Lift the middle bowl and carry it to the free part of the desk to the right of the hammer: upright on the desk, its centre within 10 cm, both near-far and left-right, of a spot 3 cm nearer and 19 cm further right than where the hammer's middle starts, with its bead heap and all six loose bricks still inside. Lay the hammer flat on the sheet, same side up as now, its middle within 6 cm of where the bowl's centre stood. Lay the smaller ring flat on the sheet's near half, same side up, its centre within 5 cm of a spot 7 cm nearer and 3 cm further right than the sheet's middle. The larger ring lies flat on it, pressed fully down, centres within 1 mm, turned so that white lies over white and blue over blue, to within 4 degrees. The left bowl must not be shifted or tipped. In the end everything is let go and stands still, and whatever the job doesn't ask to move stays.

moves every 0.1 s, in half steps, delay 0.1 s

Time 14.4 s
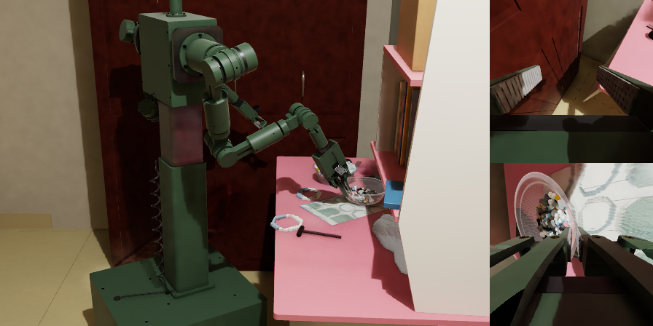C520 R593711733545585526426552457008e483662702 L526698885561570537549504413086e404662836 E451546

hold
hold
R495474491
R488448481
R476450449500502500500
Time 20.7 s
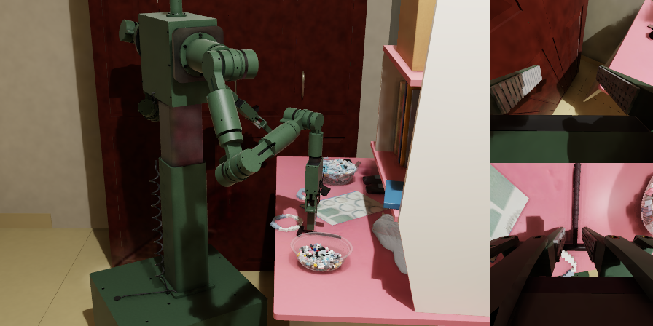C520 R553714674499600500472500404029e499642626 L526698885561570537549504413086e404662836 E451546

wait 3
R497510497500502500500
R494520496
R495520498
R497516499
R497514499
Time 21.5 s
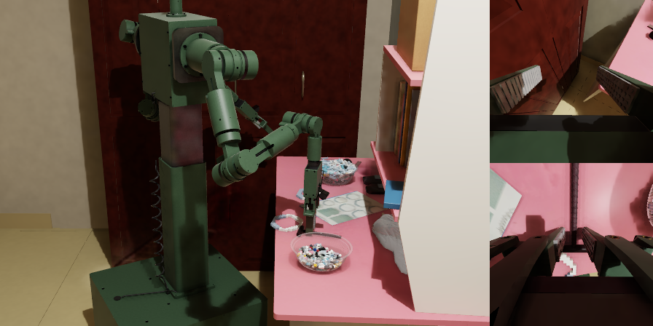C520 R553718674500600500471500404029e497643625 L526698885561570537549504413086e404662836 E451546

R498514501
R500508500500500500495
R500502500500500500495
R500500500500500500489
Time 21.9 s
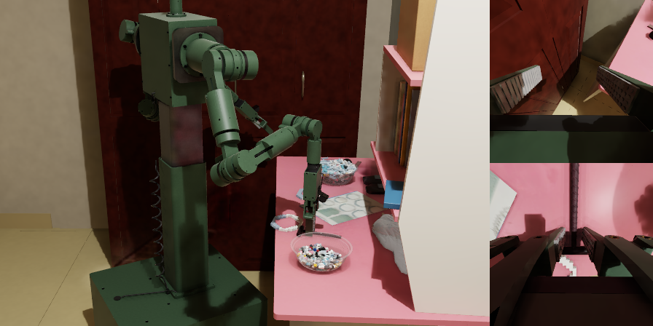C520 R552720674500600500470500404024e496643626 L526698885561570537549504413086e404662836 E451546

R500500500500500500489
R500500500500500500489
R500500500500500500493
R500500500500500500495
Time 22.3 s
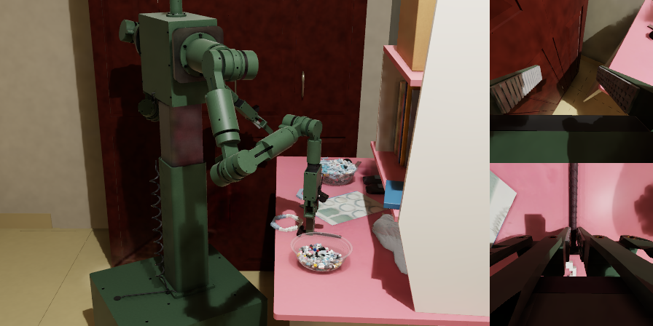C520 R552720674499600500470500404010e496643626 L526698885561570537549504413086e404662836 E451546

R500502500500500500495
R500502500500500500495
R500500500500500500505
hold
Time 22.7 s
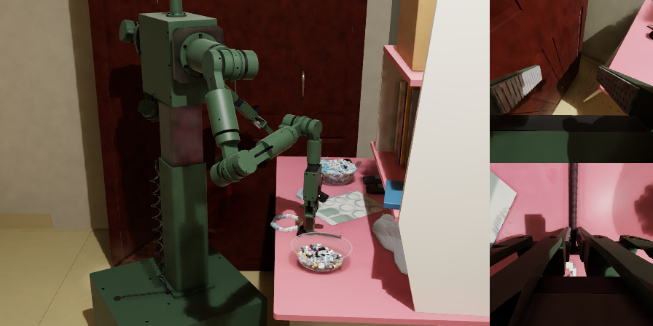C520 R552720674500600500470500405010e496643626 L526698885561570537549504413086e404662836 E451546

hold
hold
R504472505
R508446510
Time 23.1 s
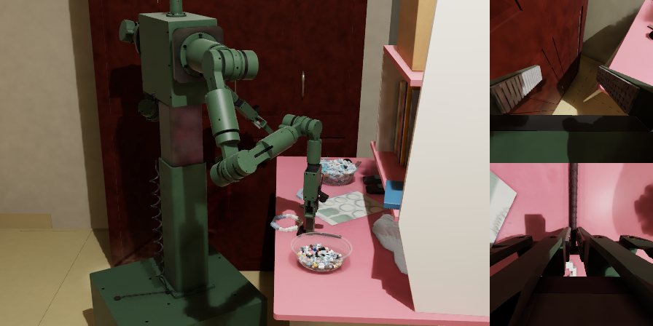C520 R552718674499600500470500405010e499644628 L526698885561570537549504413086e404662836 E451546

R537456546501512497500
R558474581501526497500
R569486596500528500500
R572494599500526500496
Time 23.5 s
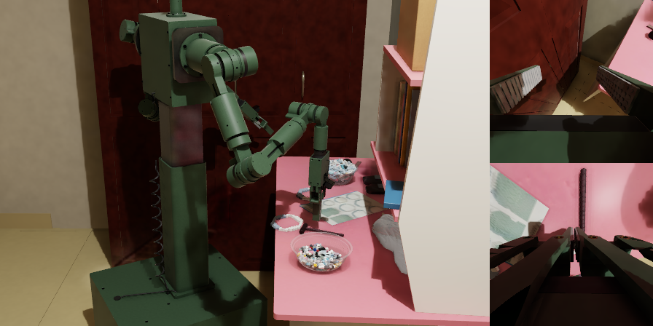C520 R560711685499600500458499409002e508648636 L526698885561570537549504413086e404662836 E451546

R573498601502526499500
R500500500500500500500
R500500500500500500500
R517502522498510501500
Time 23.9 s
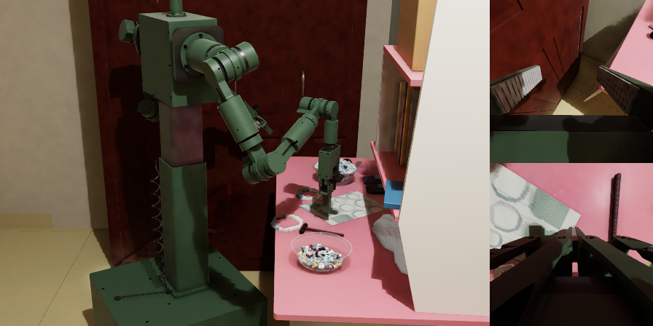C520 R568711696499600500449499414000e519652649 L526698885561570537549504413086e404662836 E451546

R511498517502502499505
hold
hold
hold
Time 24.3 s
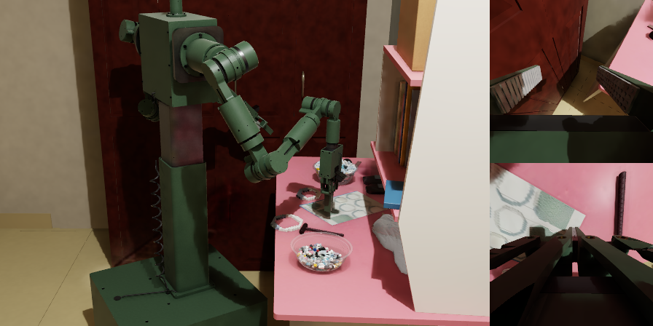C520 R570711698499600500447500415000e519652650 L526698885561570537549504413086e404662836 E451546

hold
R484500476500492500514
R468500454500486500509
R453506432500480500521
R444514419500476500513
R451518427500480500519
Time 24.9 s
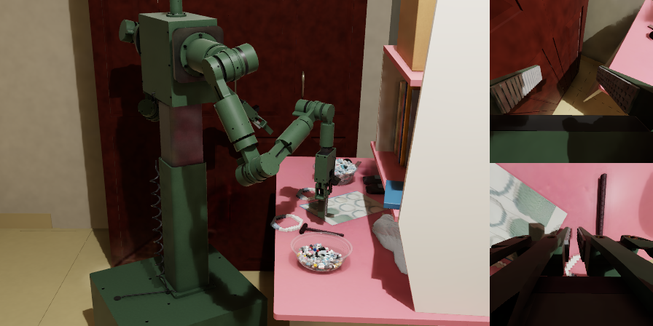C520 R561712685500600501460500408019e510649639 L526698885561570537549504413086e404662836 E451546

R460518440500482500511
R477510468500490500507
R493504492
hold
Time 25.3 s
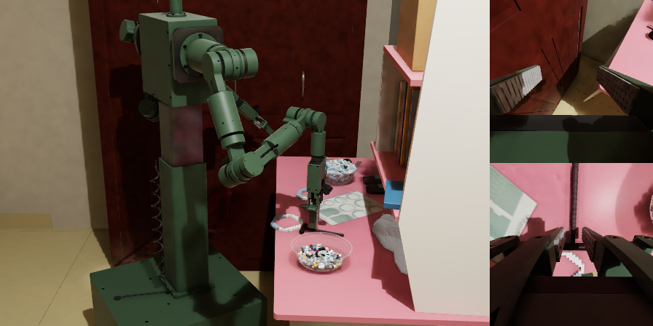C520 R556715677500600501467501406028e501646630 L526698885561570537549504413086e404662837 E451546

hold
R500510500500502500500
R499522503500504500500
R498524501
R498522501
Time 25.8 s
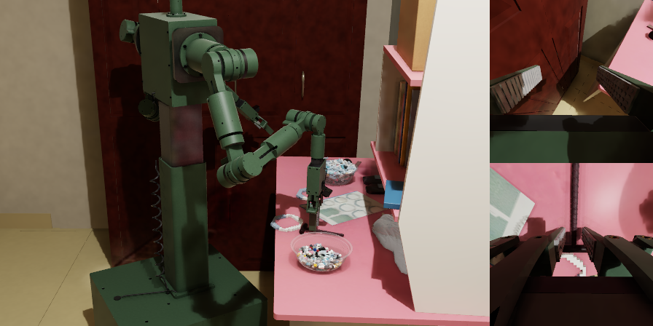C520 R556717678500600501466501406028e500646630 L526698885561570537549504413086e404662837 E451546

R498512501498500501495
R500504500498500501495
R500500500500502500489
R500500500500502500489
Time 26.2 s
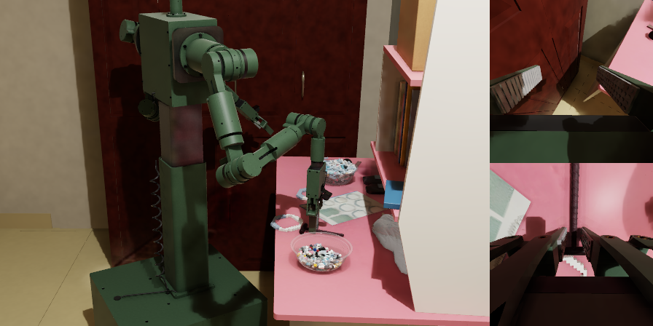C520 R556720678499600500466500406022e500647631 L526698885561570537549504413086e404662837 E451546

R500500500500500500490
R500500500500500500493
R500502500500500500495
R500502500500500500495
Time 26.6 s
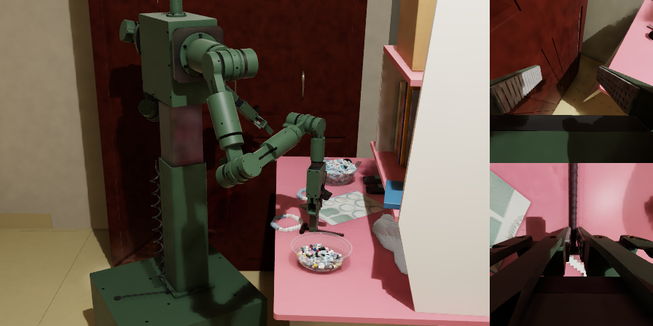C520 R556720678500600500465500406010e500647631 L526698885561570537549504413086e404662837 E451546

R500500500500500500495
R500500500500500500505
hold
hold
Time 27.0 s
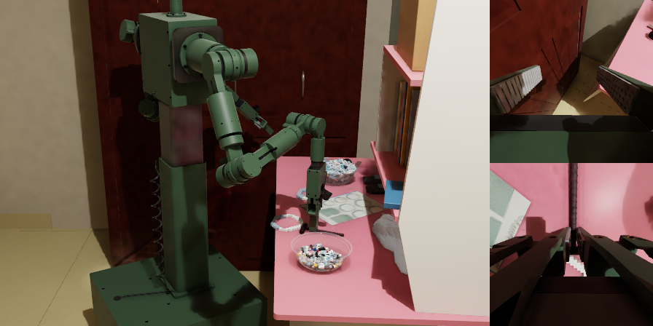C520 R556720678500600500465500406010e500647631 L526698885561570537549504413086e404662837 E451546

hold
R503474503
R505448509
R533456543501512497500
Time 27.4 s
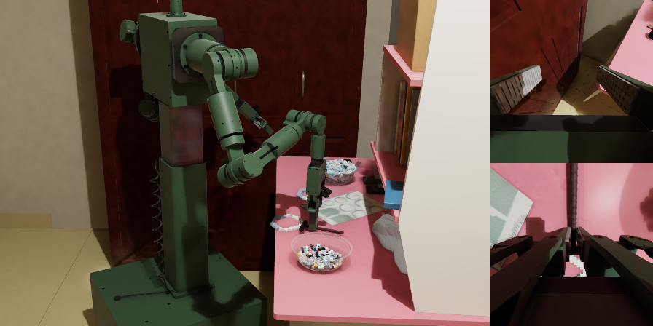C520 R555716678499600500465499406010e502647633 L526698885561570537549504413086e404662837 E451546

R556472573501522497500
R564484589502524499500
R568494594502526499500
R567498597500526500500
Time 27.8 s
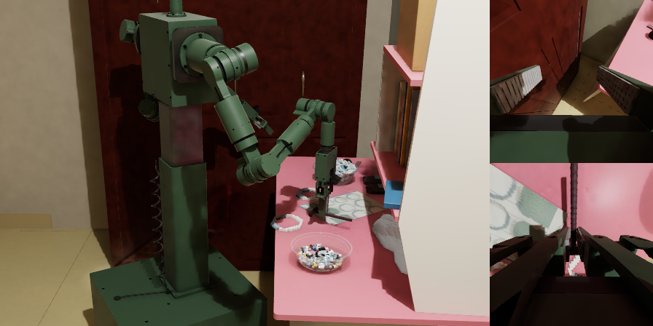C520 R567711693500600500450500413010e516652647 L526698885561570537549504413086e404662837 E451546

R567498597500524500500
R566496595502524499500
R566496595500526500500
R566498595500526500500
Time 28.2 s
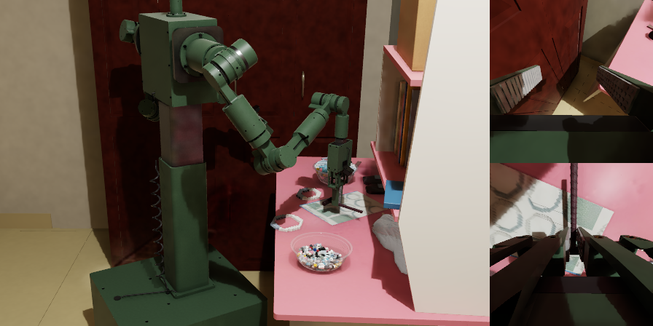C520 R583711716499600500432499426010e530651671 L526698885561570537549504413086e404662837 E451546

R566498595500524500500
R565496593500524500500
R563496594500526500500
R555504582500524500500
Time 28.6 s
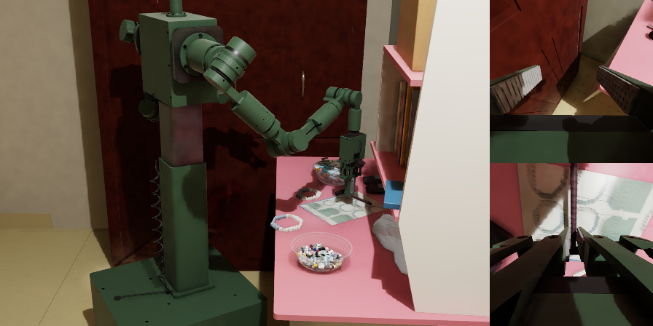C520 R595711734499600500421500439010e539645688 L526698885561570537549504413086e404662836 E451546

R548510569500520500500
R527526537500510500500
R506540511
R500534500
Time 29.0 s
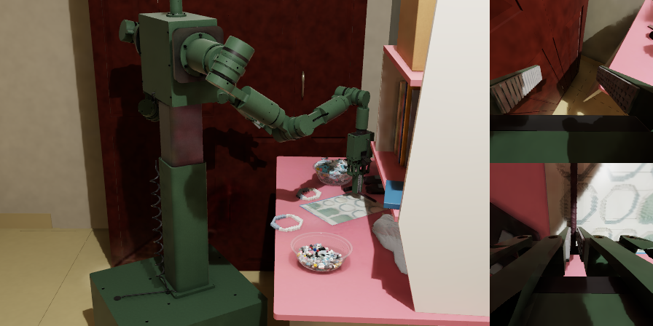C520 R603715746500600501415500448010e544638701 L526698885561570537549504413086e404662836 E451546

R500520500
R500510500
hold
hold
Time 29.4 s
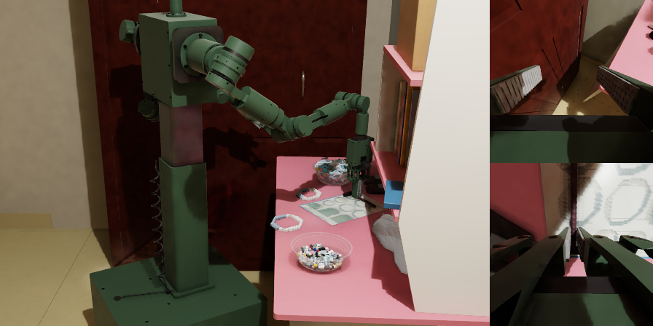C520 R603718746500600500415500448010e544638701 L526698885561570537549504413086e404662836 E451546

hold
R500500500500500500521
R500500500500500500521
R500500500500500500517
R500498500
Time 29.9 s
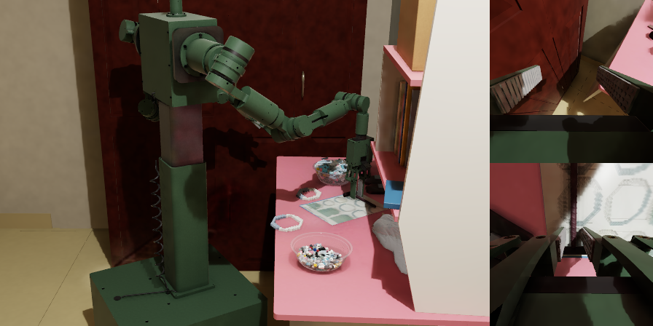C520 R603719746500600500415500448029e544638701 L526698885561570537549504413086e404662836 E451546

R500470500500506500500
R500444500500512500500
R463454510499534498500
R425470518499556498500
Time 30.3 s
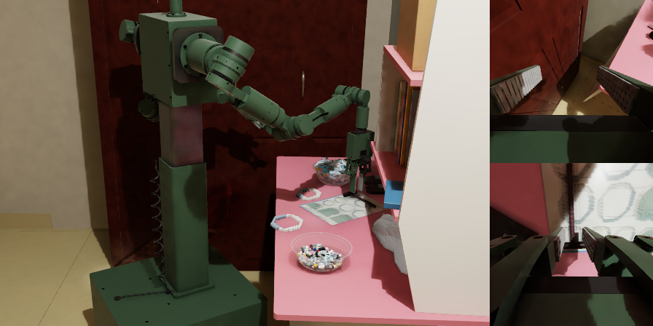C520 R600710746500600500408500461029e541640702 L526698885561570537549504413086e404662836 E451546

R402492522502558499500
R392502526502556499500
R390506525501556502500
R392506526501556502500
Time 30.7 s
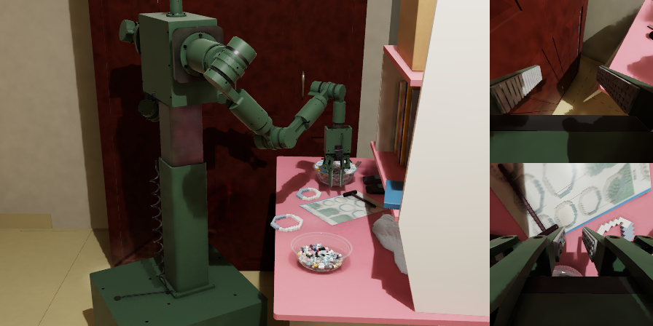C520 R581709750500600500400500500029e529649703 L526698885561570537549504413086e404662836 E451546

R432526517500544500500
R469548509500532500500
R487532501501516502500
R496508500
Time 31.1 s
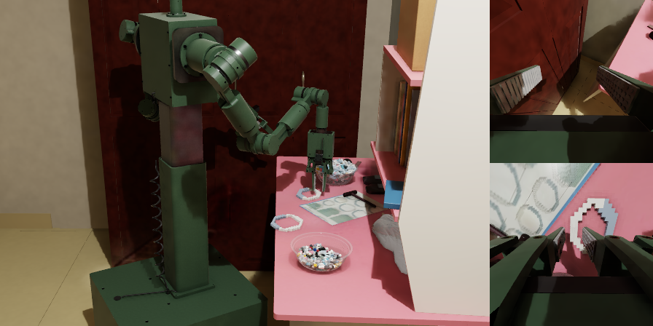C520 R569715753500600500404500530029e517655706 L526698885561570537549504413086e404662836 E451546

hold
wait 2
R501510497
R500522496500502500500
R500522496
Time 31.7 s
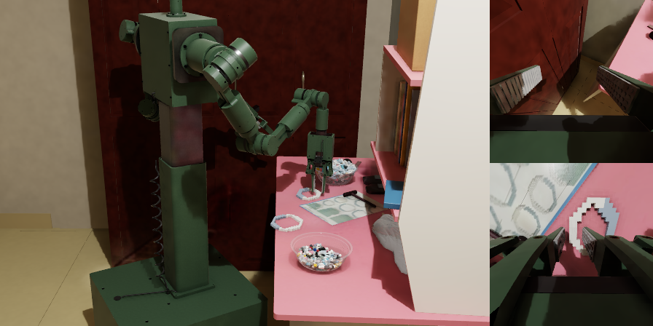C520 R569717753500600500405500530029e517655706 L526698885561570537549504413086e404662836 E451546

R499518498
R499510498500500500495
R499504498500500500495
R500500500500500500489
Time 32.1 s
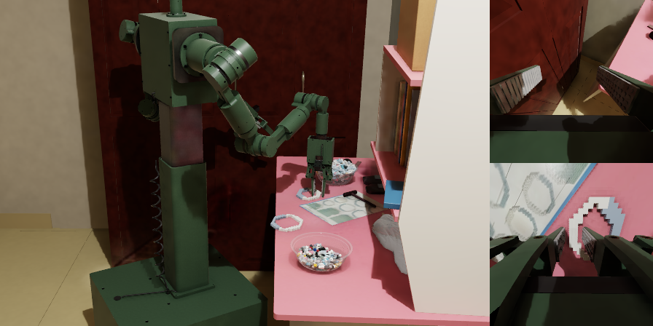C520 R568720752500600500405499531026e516656705 L526698885561570537549504413086e404662836 E451546

R500500500500500500489
R500500500500500500489
R500500500500500500493
R500500500500500500493
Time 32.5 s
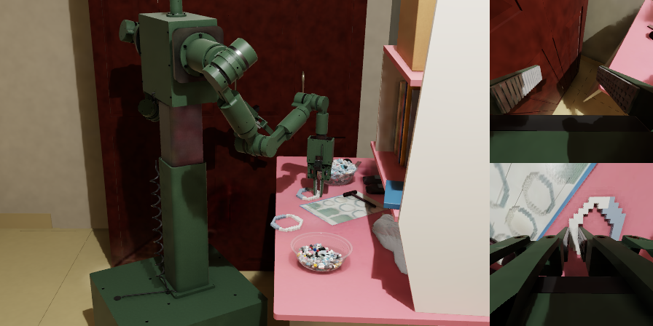C520 R568720752500600500405499531013e516656705 L526698885561570537549504413086e404662836 E451546

R500500500500500500495
R500500500500500500505
hold
hold
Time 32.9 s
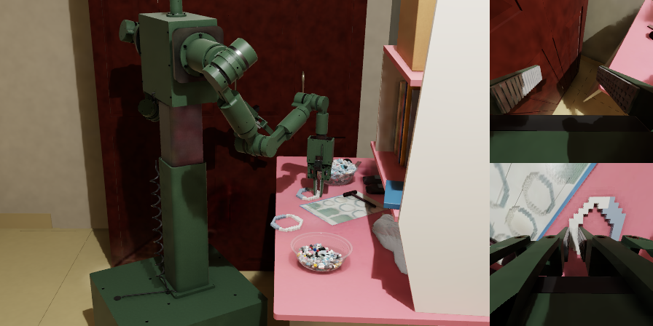C520 R568720752500600500405499531013e516655705 L526698885561570537549504413086e404662836 E451546

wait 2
R500476500
R500452500
R514456469
R526470434
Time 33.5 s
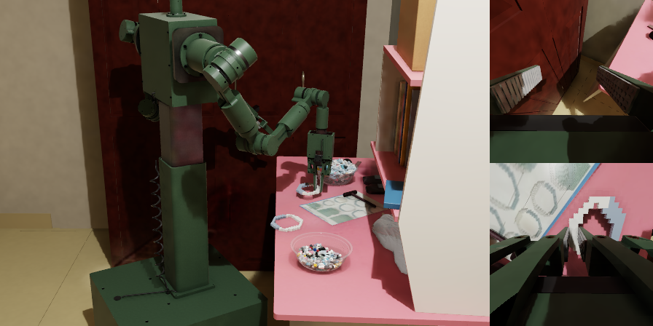C520 R569714751499600500405499530013e517655705 L526698885561570537549504413086e404662836 E451546

R533488413
R535498406
R534500404
R534500404
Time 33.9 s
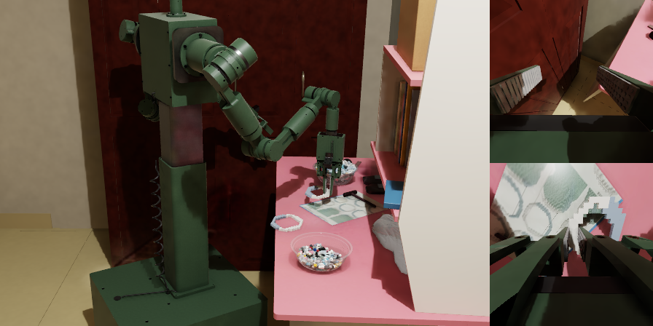C520 R576711733500600501405499530013e520657696 L526698885561570537549504413086e404662836 E451546

R527514424
R520528445
R509532473
R502532493
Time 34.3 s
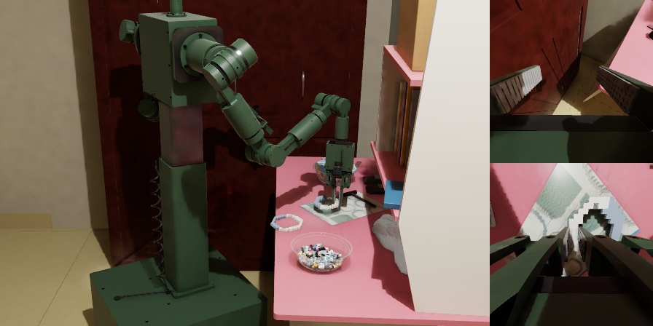C520 R581715718500600501405500531013e521658687 L526698885561570537549504413086e404662836 E451546

R497526499
R497520499
R500510500
hold
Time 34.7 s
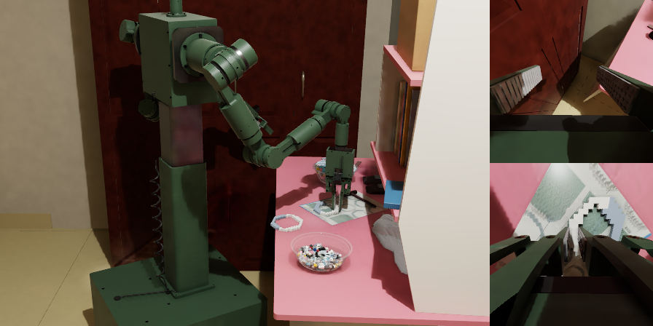C520 R581720718500600500405499531013e519658685 L526698885561570537549504413086e404662836 E451546

hold
hold
R500500500500500500518
R500500500500500500518
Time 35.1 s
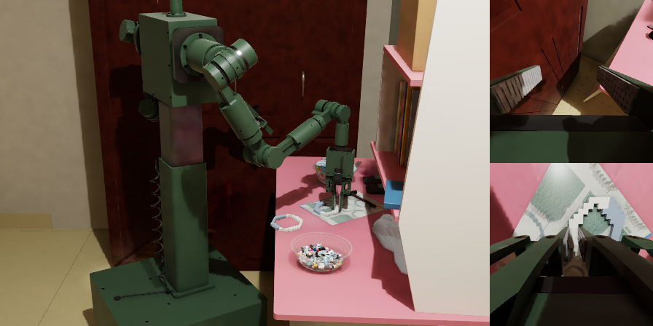C520 R581720718500600500405499531016e519658685 L526698885561570537549504413086e404662836 E451546

R500500500500500500514
hold
R500474500
R500448500
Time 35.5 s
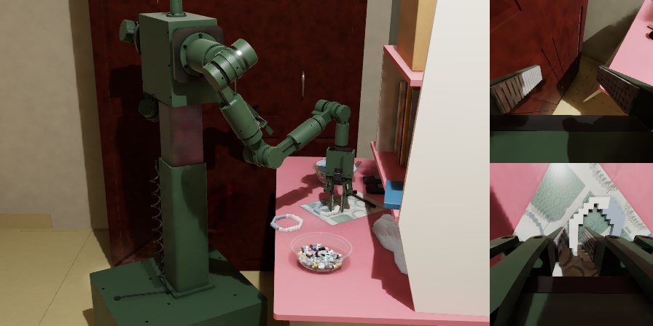C520 R581718718499600500405499531029e519659685 L526698885561570537549504413086e404662836 E451546

R475452480499498498500
R448466460
R429486443
R420498436502498499500
